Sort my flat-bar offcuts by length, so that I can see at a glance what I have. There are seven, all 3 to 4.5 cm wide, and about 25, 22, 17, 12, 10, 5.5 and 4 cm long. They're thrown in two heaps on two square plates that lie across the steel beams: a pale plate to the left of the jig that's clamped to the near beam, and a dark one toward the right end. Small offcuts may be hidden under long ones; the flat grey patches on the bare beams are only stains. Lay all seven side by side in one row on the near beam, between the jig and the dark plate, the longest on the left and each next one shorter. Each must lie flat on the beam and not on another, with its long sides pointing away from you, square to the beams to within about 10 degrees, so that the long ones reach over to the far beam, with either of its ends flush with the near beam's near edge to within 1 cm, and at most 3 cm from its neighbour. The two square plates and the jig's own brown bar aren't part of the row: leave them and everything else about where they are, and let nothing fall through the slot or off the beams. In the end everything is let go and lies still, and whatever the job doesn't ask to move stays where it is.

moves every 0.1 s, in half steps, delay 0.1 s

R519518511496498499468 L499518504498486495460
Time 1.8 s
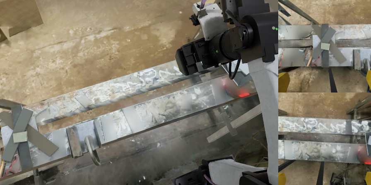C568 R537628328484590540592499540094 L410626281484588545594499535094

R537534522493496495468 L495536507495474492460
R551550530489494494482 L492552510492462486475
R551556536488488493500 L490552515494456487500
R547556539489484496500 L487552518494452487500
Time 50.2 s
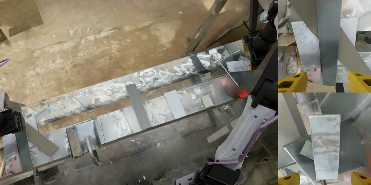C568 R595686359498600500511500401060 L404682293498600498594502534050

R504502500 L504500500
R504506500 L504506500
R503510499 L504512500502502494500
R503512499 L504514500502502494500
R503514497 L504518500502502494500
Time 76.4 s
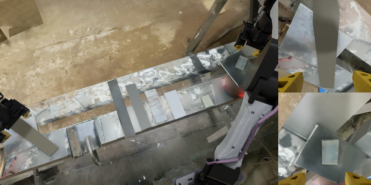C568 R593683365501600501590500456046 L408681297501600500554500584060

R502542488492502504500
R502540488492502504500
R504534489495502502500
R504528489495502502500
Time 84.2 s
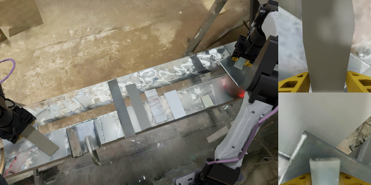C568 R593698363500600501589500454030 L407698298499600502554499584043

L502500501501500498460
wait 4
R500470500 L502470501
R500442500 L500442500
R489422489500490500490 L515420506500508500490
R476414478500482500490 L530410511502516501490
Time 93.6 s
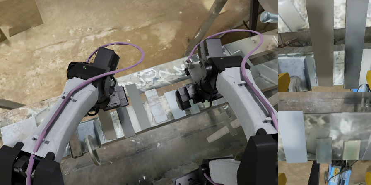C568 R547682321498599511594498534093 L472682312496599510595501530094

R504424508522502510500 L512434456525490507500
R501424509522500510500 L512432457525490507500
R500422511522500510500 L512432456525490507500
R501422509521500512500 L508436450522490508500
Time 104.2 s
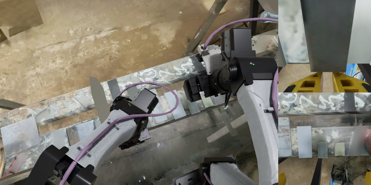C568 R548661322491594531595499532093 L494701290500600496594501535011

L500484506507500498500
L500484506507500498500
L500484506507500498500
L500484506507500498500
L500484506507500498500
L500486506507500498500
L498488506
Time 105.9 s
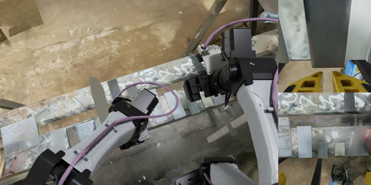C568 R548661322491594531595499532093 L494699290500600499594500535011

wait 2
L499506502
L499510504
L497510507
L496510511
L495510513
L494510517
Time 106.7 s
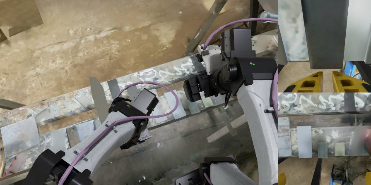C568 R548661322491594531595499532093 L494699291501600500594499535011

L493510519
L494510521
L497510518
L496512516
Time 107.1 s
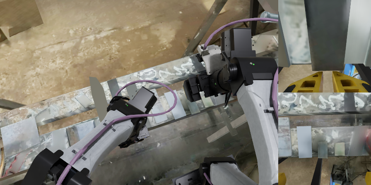C568 R548661322491594531595499532093 L493699292501600501594498535011

L496514509495504502500
L497516507494504504500
L497516507494504504500
L496516505494504504500
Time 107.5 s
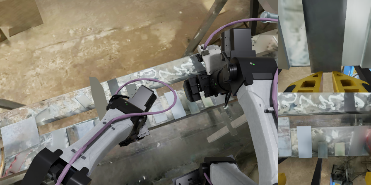C568 R548661322491594531595499532093 L494699293502600502594498535011

L495516502494502504500
L495516502494502504500
L495516502494502504500
L495516502494502504500
L495516502494502504500
L496514500495502502500
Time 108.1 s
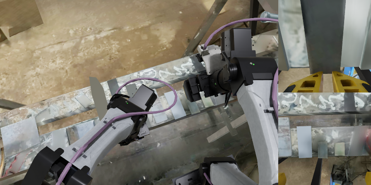C568 R548661322491594531595499532093 L494699294501600501594499535011

L496514500
L496514500
L496514500
L494502504
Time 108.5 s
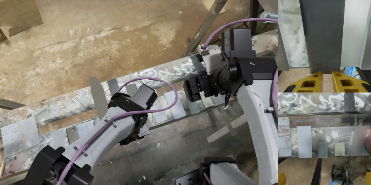C568 R548661322491594531595499532093 L494699294501600500594499534011

L493490506
L493464508
L493440506
L495420507507502503540
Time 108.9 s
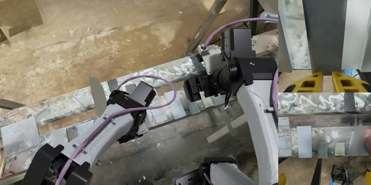C568 R548661322491594531595499532093 L493697295500600499594500535011

L492412505515502506540
L488404504521502508540
L491396507527502508540
L493392512529500507536
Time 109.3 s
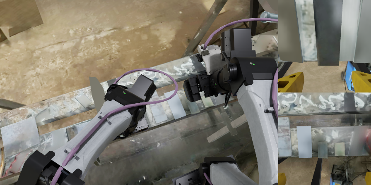C568 R548661322491594531595499532093 L491687298496600506594501535077

L495394509531500507517
L493398508529500507500
L490398509531498507500
L489396511531498507500
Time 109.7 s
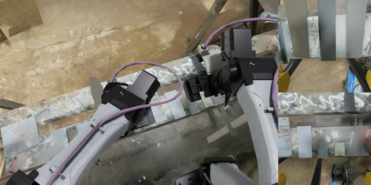C568 R548661322491594531595499532093 L490676300493598517594501533094

L489396511531498507500
L492418505524498505500
L494442498516496502500
L496462494511496500500
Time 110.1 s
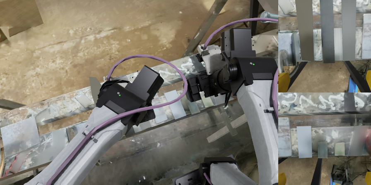C568 R548661322491594531595499532093 L489666302489596527594502533094

L500468494510498497500
L504468495510498495500
L504468495510498495500
L506468496510498495500
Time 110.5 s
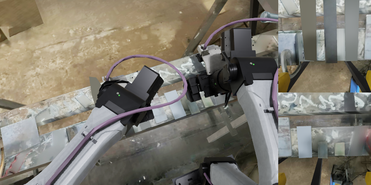C568 R548661322491594531595499532093 L488666302487595527594504533094

L506468496510498495500
L506468496510498495500
L504468495510498495500
L504468495508498495500
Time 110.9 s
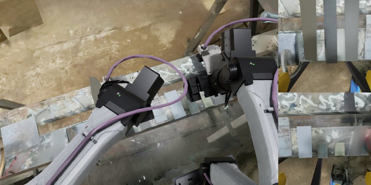C568 R548661322491594531595499532093 L488666302486595527594504533094

L506468496508498495500
L506468496508498495500
L506468496509498493500
L505468498511498493500
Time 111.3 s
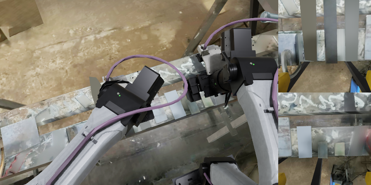C568 R548661322491594531595499532093 L488666302486595527594504533094

L506468496511498493500
L506468496508498495500
L504470495508498495500
L506468496508498495500
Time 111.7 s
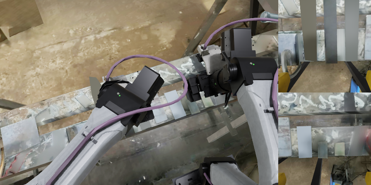C568 R548661322491594531595499532093 L488666302486595527594504533094

L506468496509498493500
L506468496509498493500
L506468496511498493500
L506468496508498495500
L506470496508498495500
L506470496508498495500
L506468496509498493500
L506468496509498493500
L506470496508498495500
L506468496508498495500
L506468496508498495500
L506468496511498493500
L507470498511498493500
L506470496509498493500
L504470495508498495500
L504470495508498495500
done
